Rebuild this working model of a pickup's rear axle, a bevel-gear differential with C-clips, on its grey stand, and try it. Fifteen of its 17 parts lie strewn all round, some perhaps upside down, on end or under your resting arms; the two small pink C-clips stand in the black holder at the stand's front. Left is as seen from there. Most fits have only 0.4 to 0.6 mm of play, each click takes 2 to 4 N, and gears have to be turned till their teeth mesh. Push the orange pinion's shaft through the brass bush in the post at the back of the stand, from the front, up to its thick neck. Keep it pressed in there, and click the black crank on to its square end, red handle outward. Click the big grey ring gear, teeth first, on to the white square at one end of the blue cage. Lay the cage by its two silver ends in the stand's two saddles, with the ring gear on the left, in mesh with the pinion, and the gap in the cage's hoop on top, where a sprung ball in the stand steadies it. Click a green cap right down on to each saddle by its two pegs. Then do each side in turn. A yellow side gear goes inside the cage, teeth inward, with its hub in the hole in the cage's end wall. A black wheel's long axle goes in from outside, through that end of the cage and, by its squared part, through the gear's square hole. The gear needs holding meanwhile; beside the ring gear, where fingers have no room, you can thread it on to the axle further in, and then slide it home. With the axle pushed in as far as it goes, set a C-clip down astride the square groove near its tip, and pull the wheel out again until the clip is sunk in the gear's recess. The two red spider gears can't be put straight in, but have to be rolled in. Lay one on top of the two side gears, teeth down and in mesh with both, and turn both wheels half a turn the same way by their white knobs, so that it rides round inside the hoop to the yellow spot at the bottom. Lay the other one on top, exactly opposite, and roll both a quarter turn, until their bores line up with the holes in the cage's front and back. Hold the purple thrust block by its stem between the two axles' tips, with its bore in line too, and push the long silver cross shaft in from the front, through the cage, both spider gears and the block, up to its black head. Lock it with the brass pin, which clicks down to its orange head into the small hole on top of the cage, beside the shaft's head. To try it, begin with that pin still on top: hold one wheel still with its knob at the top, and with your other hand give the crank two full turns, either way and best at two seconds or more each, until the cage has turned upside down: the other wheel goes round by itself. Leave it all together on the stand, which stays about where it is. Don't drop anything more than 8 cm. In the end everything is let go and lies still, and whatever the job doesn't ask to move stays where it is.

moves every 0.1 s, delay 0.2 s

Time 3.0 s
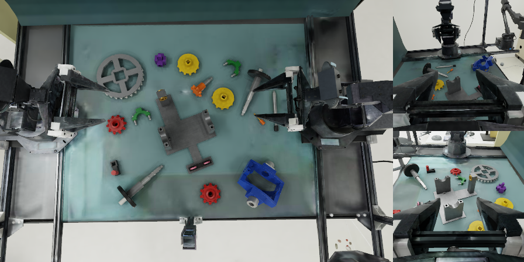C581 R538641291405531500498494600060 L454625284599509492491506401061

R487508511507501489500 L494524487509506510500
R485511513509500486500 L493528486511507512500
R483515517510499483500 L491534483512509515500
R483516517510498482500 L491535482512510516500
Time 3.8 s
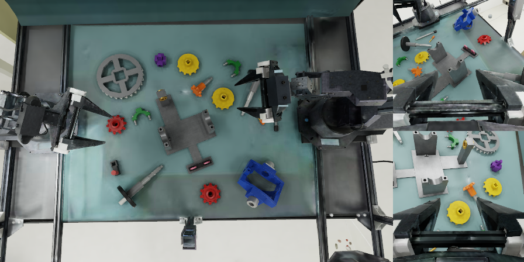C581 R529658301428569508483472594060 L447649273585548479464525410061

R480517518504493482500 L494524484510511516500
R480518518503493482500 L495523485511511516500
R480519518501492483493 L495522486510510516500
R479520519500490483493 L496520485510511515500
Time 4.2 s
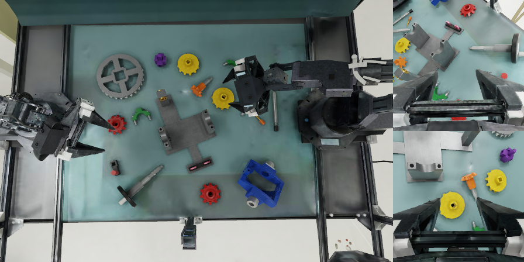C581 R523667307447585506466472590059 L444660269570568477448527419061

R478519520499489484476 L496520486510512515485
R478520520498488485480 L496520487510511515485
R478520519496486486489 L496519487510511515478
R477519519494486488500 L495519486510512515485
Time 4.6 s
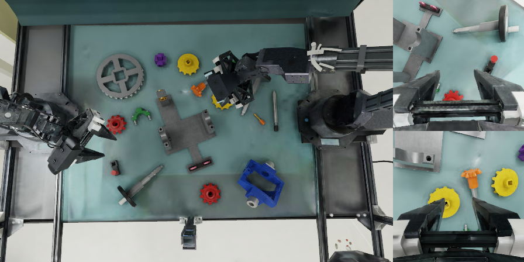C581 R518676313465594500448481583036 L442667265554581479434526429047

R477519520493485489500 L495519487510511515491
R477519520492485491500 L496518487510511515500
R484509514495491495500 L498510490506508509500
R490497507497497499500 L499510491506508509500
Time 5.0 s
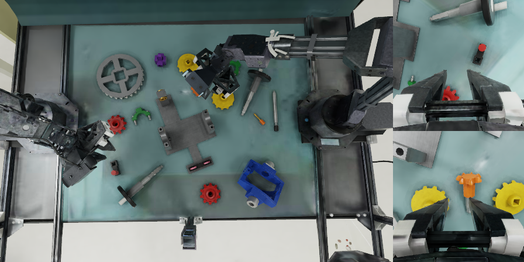C581 R512687319483598487430498571035 L439676262534593485421519442032

R493490502 L498512489507509511500
R495488501 L496516488508510513500
R495488500500501503500 L497514489507510512500
R495489501500501503500 L498510490506508509500
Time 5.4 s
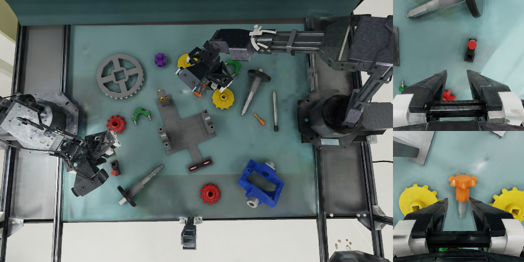C581 R510689321487598484428502569035 L437682259518598491413512452032

R496489500500501503500 L500504493503505505500
R497490500 L501502493502505504500
R498492501 L501502494502505503500
R499495501 L500503494502505504500
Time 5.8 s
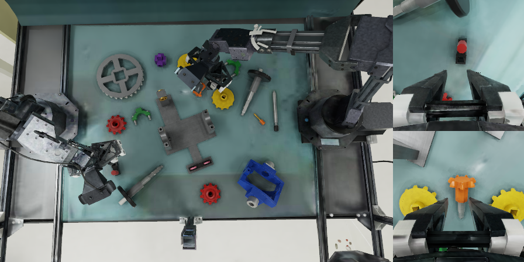C581 R509688321485598484428501570035 L436686257507600497409505460032

R500497501 L500502493502505504500
L500503493503504504500
L500503493502504504500
L501500494501503502500
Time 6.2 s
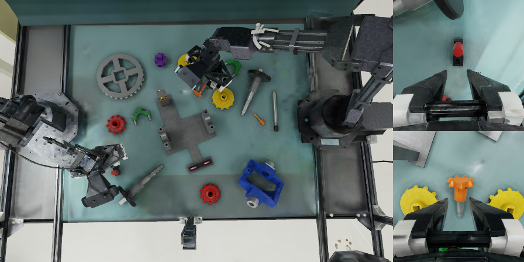C581 R509687321484597484428500570035 L435688256501600500407501463032

L502498496
L502496497
L503495497
L503495497
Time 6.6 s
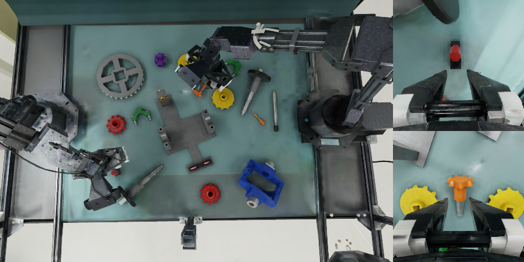C581 R509687321484597484428500570035 L435689256498600502406499465032

L502496497
L502496497
L501497499
L501497499
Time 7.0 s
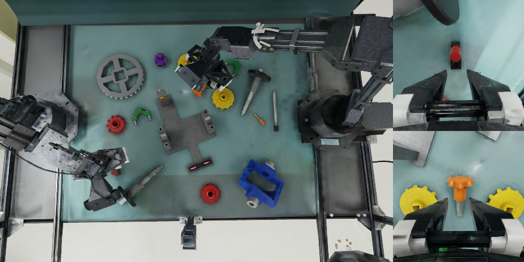C581 R509687321484597484428500570035 L435689255498600501406499465032

L501498499
hold
hold
hold
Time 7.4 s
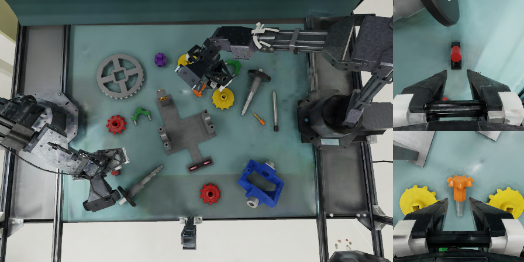C581 R509687321484597484428500570035 L435688255499600501406500466032

R499509499503501502500 L500509501
R497516499506502505500 L500516502501500499500
R499518498506502504500 L498519504
R499516494504500502500 L496519505
R500514494 L495518505
R501514495501500500500 L495517504
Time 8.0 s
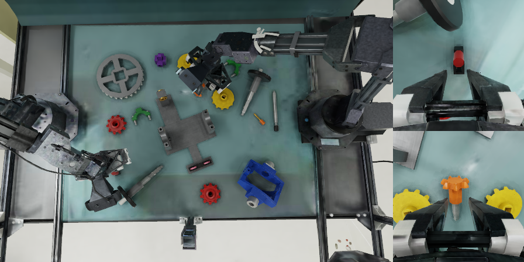C581 R507691322477597491431491572035 L437692254502600500406502466032

R502514495 L495514504
R503516495 L495513504
R503517494 L494513504
R503519494 L495513505
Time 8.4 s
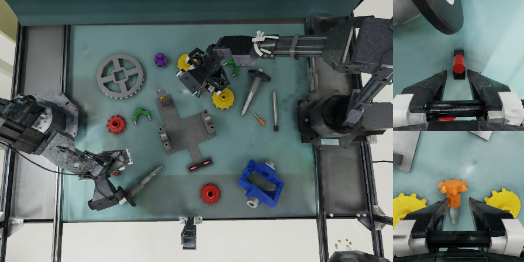C581 R506692322475597493432488572035 L437695254502600500406502466032

R503519493 L495513505
R503516494 L494511505
R503513493 L494508504
R505512494 L494506505
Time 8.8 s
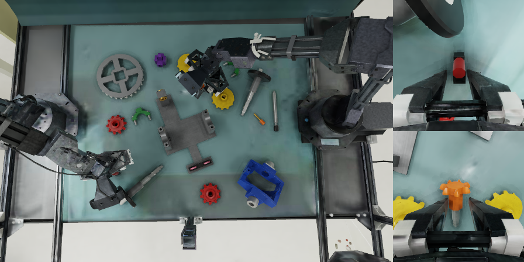C581 R506694322475597493432488572035 L437698254502600500406502467032

R504511494 L494506505
R504511495 L494506505
R504511494 L494506505
R504509495 L496504503
R502504497 L497503502
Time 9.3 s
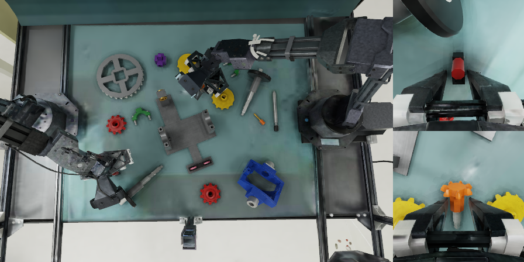C581 R507696321477597492431490572035 L436698255501600501406501466032

R501502499 L497502502
L497503503
L498502502
L498502502
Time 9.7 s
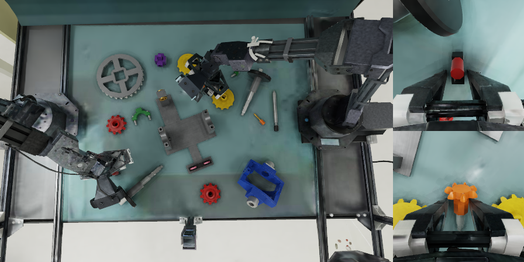C581 R507697320478597491431490572035 L436698255501600501406501466032

L498503502
L497503502
L497502502
L497503502
L497503502
R501500501500500500476 L497503503501500501477
R500500501500500500476 L497503502501501501477
R500501500500500500487 L498502502501501501487
R500500501500500500491 L498502502501500500491
R500500501501500501491 L498502502501500500491
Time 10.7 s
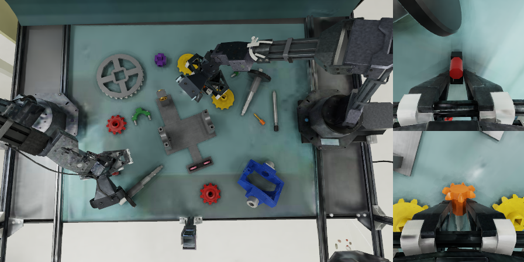C581 R507697320478597491431491572021 L436699255501600501406501466019

R500500500500500500491 L498503503501500501491
L498502502
L498503503
L498503503
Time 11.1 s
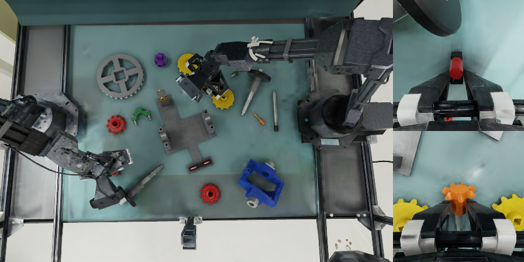C581 R507697320478597491431491572021 L436698255501600501406501467019

L498502502
L498502502
L499502502
L499502503
L498503503
L499502502
L499502502
L498503502
R499479500 L497488506498501500490
R499459500501499501490 L495473509496501498490
R496447500502499503490 L494473515492500495490
R492441501502499505490 L494482519489500494490
R492445499502498505490 L494490521488500494490
R490446495503495505490 L495492521487499493490
